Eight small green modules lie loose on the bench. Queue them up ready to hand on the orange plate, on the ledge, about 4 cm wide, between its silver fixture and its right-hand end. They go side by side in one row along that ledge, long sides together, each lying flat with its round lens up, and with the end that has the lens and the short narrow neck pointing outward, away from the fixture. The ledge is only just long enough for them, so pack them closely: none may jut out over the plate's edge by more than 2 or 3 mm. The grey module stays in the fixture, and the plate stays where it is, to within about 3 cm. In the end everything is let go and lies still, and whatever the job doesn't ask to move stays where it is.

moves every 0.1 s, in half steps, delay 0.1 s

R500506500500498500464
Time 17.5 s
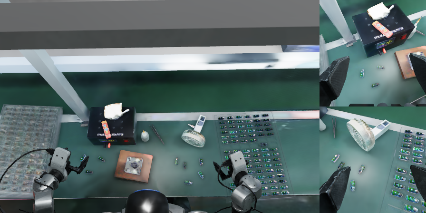C568 R559745296468564570593507537083e563740233 L419725296530558575593501462082e407717228

R498514500498496500464
R488528503491476493477
R477538503483456488495
R463552504476432479500
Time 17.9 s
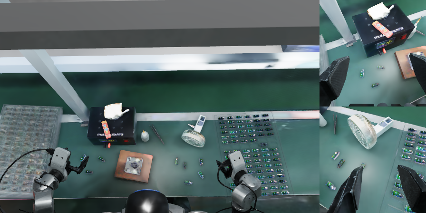C568 R558748296464567565590506543047e564739233 L419725296530558575593501462082e407717228

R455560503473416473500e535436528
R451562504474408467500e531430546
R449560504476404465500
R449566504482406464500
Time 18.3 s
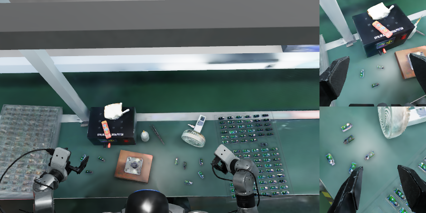C568 R551757297454583532560502580047e569729238 L419725296530558575593501462082e407717228

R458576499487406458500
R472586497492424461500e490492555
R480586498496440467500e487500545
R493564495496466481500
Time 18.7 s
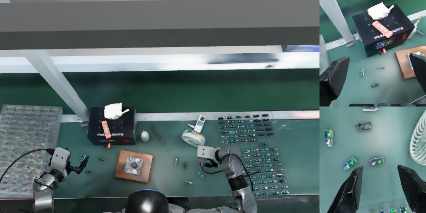C568 R542769298462593504513501599047e568727250 L419725296530558575593501462082e407717228

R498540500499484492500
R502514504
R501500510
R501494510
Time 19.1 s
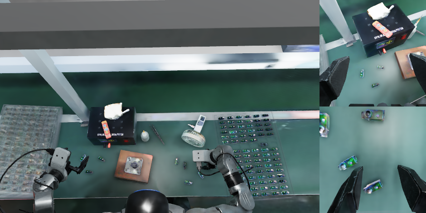C568 R541777296467595497502504600047e567727252 L419725296530558575593501462082e407717228

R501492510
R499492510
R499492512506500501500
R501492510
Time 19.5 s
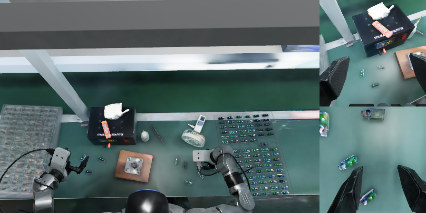C568 R542777297468595498502503600047e567727252 L419725296530558575593501462082e407717228

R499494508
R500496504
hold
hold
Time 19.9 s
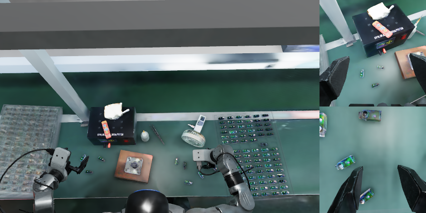C568 R541776298467594500502501600047e567727253 L419725296530558575593501462082e407717228

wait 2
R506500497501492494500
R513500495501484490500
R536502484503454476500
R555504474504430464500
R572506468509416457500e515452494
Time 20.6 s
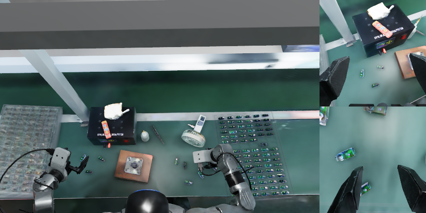C568 R545775297475597498486499599047e567725253 L419725296530558575593501462082e407717228

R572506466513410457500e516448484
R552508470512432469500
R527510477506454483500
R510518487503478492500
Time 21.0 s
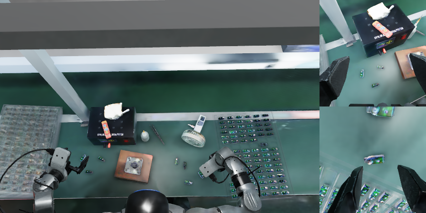C568 R556776292500600501441499581047e570718251 L419725296530558575593501462082e407717228

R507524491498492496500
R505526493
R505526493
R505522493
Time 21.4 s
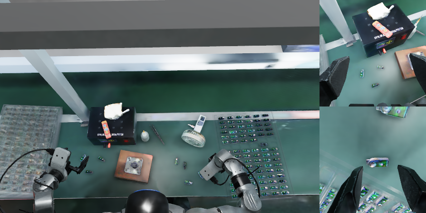C568 R556778292501600502438499579047e570719251 L419725296530558575593501462082e407717228

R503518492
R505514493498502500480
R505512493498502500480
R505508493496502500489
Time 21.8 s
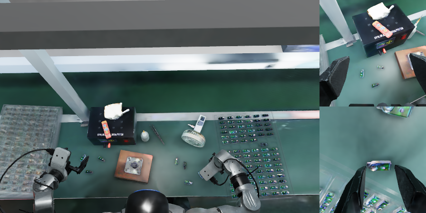C568 R556780292501600502438499578032e569720251 L419725296530558575593501462082e407717228

R503506492496502500495
R503484492496500500495
R501464492498498500495
R475446489498488502505
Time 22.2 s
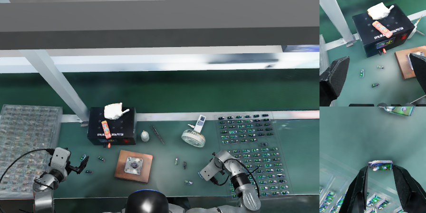C568 R557778291503600502438501578032e570719251 L419725296530558575593501462082e407717228

R443442489500480504500
R395458484498470504500
R364474478498466502500
R340490472498464502500e471540563
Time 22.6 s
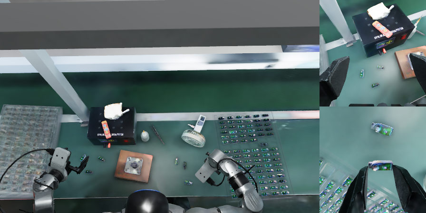C568 R541770290500600502425498567032e568718254 L419725296530558575593501462082e407717228

R343500466498464498500e450548581
R347506462496464496500
R348510458494464495500
R351510463495466493500
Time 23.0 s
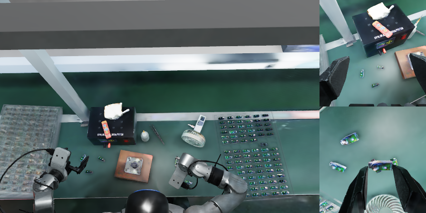C568 R511768286497600504412495546032e556724269 L419725296530558575593501462082e407717228

R355514461493468491500
R367516465495470491500
R380514474497470492500
R419516483499476494500e407482522
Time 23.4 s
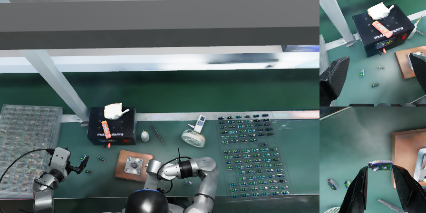C568 R487769281498600502404497528032e536725282 L419725296530558575593501462082e407717228

R452518495498482496500e444476512
R486518496498492496500
R493518491496496498500
R499510494
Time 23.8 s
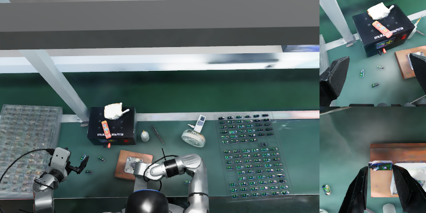C568 R479771280499600503402499519032e525722285 L419725296530558575593501462082e407717228

R498504496e494486503
R498502496e494486503
R501502494
R501502494
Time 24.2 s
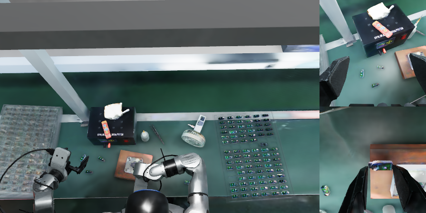C568 R479772280500600503402499518032e525721285 L419725296530558575593501462082e407717228

R500500496
hold
hold
hold
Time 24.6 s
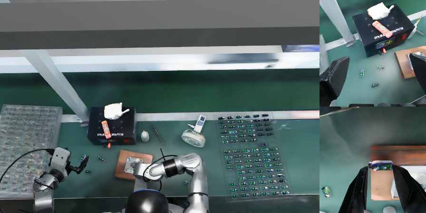C568 R479772279500600502402500519032e525721285 L419725296530558575593501462082e407717228

hold
hold
R496508502
R494518503500498500500
R493516505
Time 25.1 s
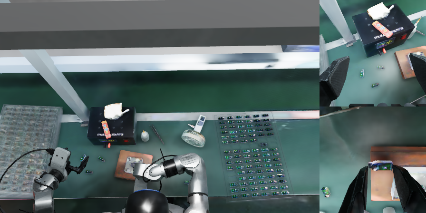C568 R479772279500600502402500518032e524721285 L419725296530558575593501462082e407717228

R498510504e491480505
R500506502e493474505
R504504500
R504506498498502500514
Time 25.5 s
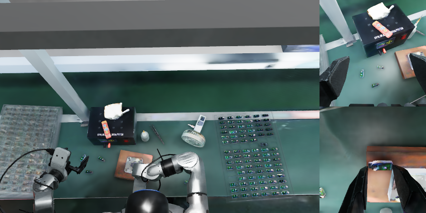C568 R478774280500600503401499517032e523718286 L419725296530558575593501462082e407717228

R502502500500502500511
R500500502500500500506
hold
hold
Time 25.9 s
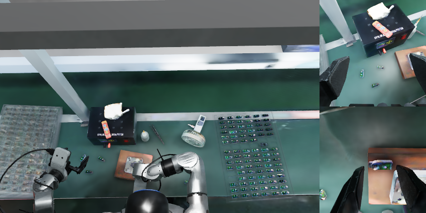C568 R478774280500600502401500517043e523718286 L419725296530558575593501462082e407717228

hold
R500498500
R500494500
R500480502
R500468500e498464504
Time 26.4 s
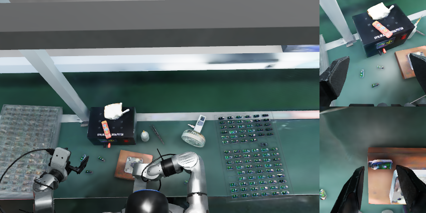C568 R478774280500600502401500517043e523717286 L419725296530558575593501462082e407717228

R508464503500520502500e506462505
R520468500498540500500
R561484511498574500500
R590488524500594500500
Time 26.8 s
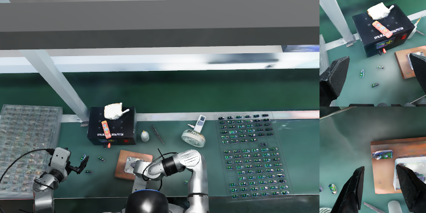C568 R481768281500600502405500532043e526713286 L419725296530558575593501462082e407717228

R623496536500610500500
R631498535500610502500
R637508538502612500500
R633516537502610500500
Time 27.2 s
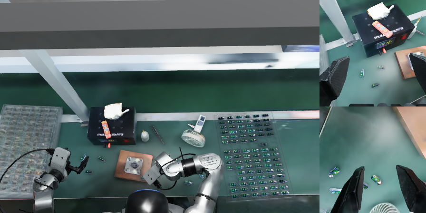C568 R503768288502600500444501583043e542714282 L419725296530558575593501462082e407717228

R607528534502600500500
R587534532502592500500
R546532521504560500500
R526524515504536500500
